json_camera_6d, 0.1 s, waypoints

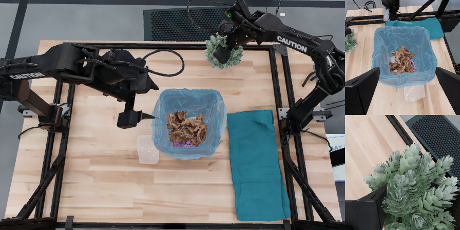R 187 -263 1014, -39 3 92, 56 -79 26, 54. L -54 -34 708, 67 30 68, -9 94 -32, 79. Camera 1019, 1 -32 -95
{"right": {"position": [0.187, -0.263, 1.014], "rotation": [-0.730, -0.618, -0.292, 0.559, -0.785, 0.265], "gripper": 0.054}, "left": {"position": [-0.054, -0.034, 0.708], "rotation": [0.738, -0.154, -0.657, -0.093, 0.941, -0.325], "gripper": 0.079}}

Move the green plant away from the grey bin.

{"right": {"position": [0.250, -0.258, 1.025], "rotation": [-0.593, -0.767, -0.247, 0.737, -0.640, 0.218], "gripper": 0.013}, "left": {"position": [-0.054, -0.034, 0.708], "rotation": [0.740, -0.158, -0.653, -0.086, 0.942, -0.325], "gripper": 0.080}}
